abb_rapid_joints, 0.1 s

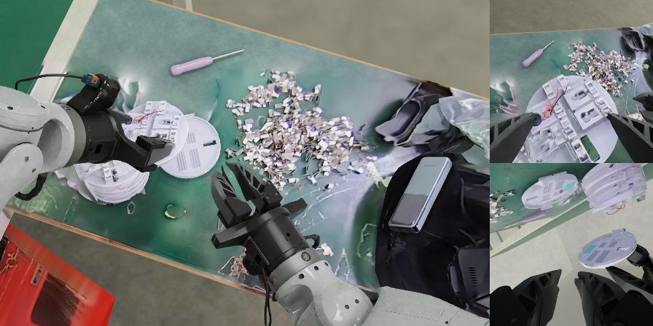R joints -28 -56 -23 -98 -94 41 20, 475 59 131, 76 64 -6, -57 71 41, 21. L joints 27 -26 -18 -100 -92 46 6, 508 176 152, 46 -44 -77, -49 -85 20, 75. Camera 101 -13 1062, 38 5 -92, 13 -99 0
T_ROB_R: MoveAbsJ [-28.5,-55.6,-22.6,-97.7,-94.5,41.3,20.2], vmax, fine, tool0;
T_ROB_R: g_MoveTo 20.8;
T_ROB_L: MoveAbsJ [27.4,-26.1,-18.4,-100.2,-91.9,45.6,6.0], vmax, fine, tool0;
T_ROB_L: g_MoveTo 75.1;

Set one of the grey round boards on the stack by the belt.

T_ROB_R: MoveAbsJ [-35.5,-55.4,-12.9,-99.2,-76.0,41.5,11.5], vmax, fine, tool0;
T_ROB_R: g_MoveTo 21.2;
T_ROB_L: MoveAbsJ [28.4,-21.5,-16.3,-104.1,-84.1,43.9,7.1], vmax, fine, tool0;
T_ROB_L: g_MoveTo 35.1;
